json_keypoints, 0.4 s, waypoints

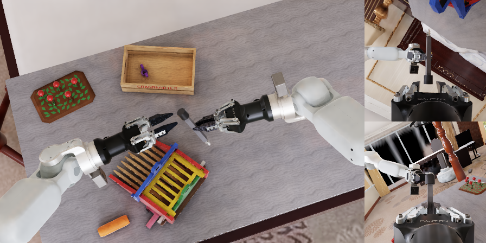R 531 -115 295, 4 98 -20, 89 -13 -43, 12. L 550 -55 336, 17 -98 8, 84 10 -53, 38. Camera 164 15 1458, 32 -8 -95, -25 -97 0
{"right": {"points": [526.1, -232.5, 318.4, 517.0, -113.0, 301.5, 545.4, -117.0, 287.7]}, "left": {"points": [529.3, 63.1, 326.5, 574.5, -51.6, 320.5, 525.4, -57.7, 351.6]}}

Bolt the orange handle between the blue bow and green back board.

{"right": {"points": [526.0, -232.4, 318.3, 522.2, -113.6, 298.8, 540.1, -116.2, 290.2]}, "left": {"points": [534.2, 41.1, 327.9, 579.8, -73.6, 322.0, 530.3, -79.8, 353.2]}}
